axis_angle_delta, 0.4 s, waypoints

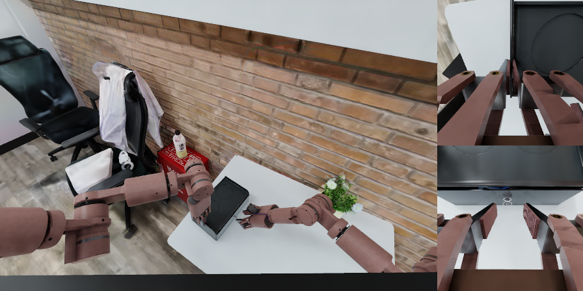R 428 -102 65, 38 43 -82, 76 -65 1, 40. L 400 63 87, -3 -2 -100, 77 -64 -1, 4. Base. Camera 58 1 839, 72 0 -69, -1 -100 0

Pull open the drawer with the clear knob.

right position: -0.4 0.4 -0.8; rotation: 0.33 -0.82 0.46 0.1; gripper: 4.2
left position: -0.1 0.2 -0.2; rotation: 0.60 0.71 -0.37 0.4; gripper: 0.0
